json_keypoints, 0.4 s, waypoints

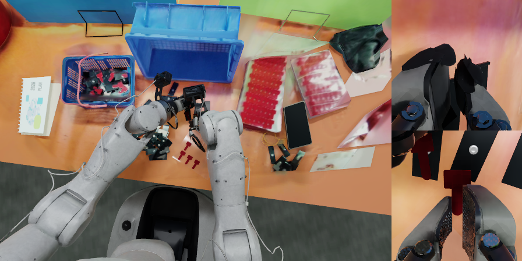R 472 -84 28, 26 28 -93, 40 -90 -16, 7. L 550 -54 21, 55 -56 -62, 12 -69 72, 0. Camera 292 -99 845, 17 2 -99, 13 -99 0
{"right": {"points": [441.0, -116.9, 139.2, 466.5, -71.7, 30.2, 477.2, -95.7, 26.0]}, "left": {"points": [483.8, 12.1, 95.6, 551.2, -61.3, 28.0, 548.8, -47.6, 13.7]}}

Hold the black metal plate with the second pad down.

{"right": {"points": [444.1, -121.7, 138.8, 471.6, -79.4, 29.4, 480.2, -99.0, 26.2]}, "left": {"points": [486.8, 2.2, 93.9, 554.4, -71.7, 27.1, 552.2, -58.0, 12.6]}}
